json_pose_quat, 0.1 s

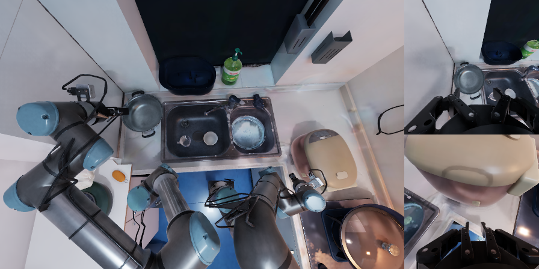R 83 -642 78, 22 -35 -91, -85 -53 -1, 34. L 373 271 416, 48 0 -88, 0 -100 0, 88. Camera 106 -89 990, 27 0 -96, 1 -100 0
{"right": {"position": [0.083, -0.642, 0.078], "rotation": [0.100, 0.854, -0.475, 0.187], "gripper": 0.034}, "left": {"position": [0.373, 0.271, 0.416], "rotation": [0.001, 0.969, 0.000, 0.246], "gripper": 0.088}}

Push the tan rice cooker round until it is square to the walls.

{"right": {"position": [0.072, -0.688, 0.051], "rotation": [0.093, 0.878, -0.411, 0.225]}}
